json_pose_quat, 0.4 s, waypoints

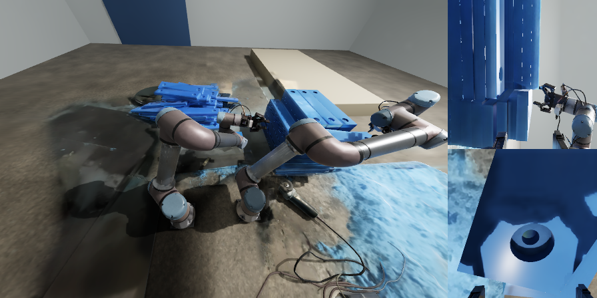R 261 -1013 380, 14 -41 -90, 98 16 8, 87. L 407 -349 379, -17 -98 -8, 0 -8 100, 48. Camera -203 5 893, 63 -9 -77, -9 -99 4
{"right": {"position": [0.261, -1.013, 0.380], "rotation": [0.190, 0.640, 0.736, -0.110], "gripper": 0.087}, "left": {"position": [0.407, -0.349, 0.379], "rotation": [0.674, 0.734, -0.059, -0.062], "gripper": 0.048}}

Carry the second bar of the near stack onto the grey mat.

{"right": {"position": [0.212, -0.986, 0.394], "rotation": [0.304, 0.625, 0.711, 0.106]}, "left": {"position": [0.383, -0.400, 0.373], "rotation": [0.686, 0.716, -0.089, -0.089]}}
